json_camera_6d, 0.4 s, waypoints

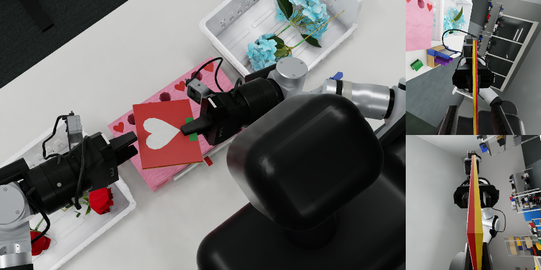R -31 -5 977, -86 37 -34, -9 55 83, 5. L -139 21 949, 81 -44 38, 9 -55 -83, 41. Camera 1354, 0 -19 -98
{"right": {"position": [-0.031, -0.005, 0.977], "rotation": [-0.495, -0.746, 0.445, -0.092, 0.554, 0.827], "gripper": 0.005}, "left": {"position": [-0.139, 0.021, 0.949], "rotation": [-0.573, -0.712, 0.407, 0.091, -0.548, -0.832], "gripper": 0.041}}

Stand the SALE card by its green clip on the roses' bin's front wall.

{"right": {"position": [-0.031, -0.005, 0.977], "rotation": [-0.496, -0.746, 0.444, -0.091, 0.554, 0.828], "gripper": 0.000}, "left": {"position": [-0.112, 0.005, 0.963], "rotation": [-0.572, -0.712, 0.407, 0.090, -0.547, -0.832], "gripper": 0.040}}
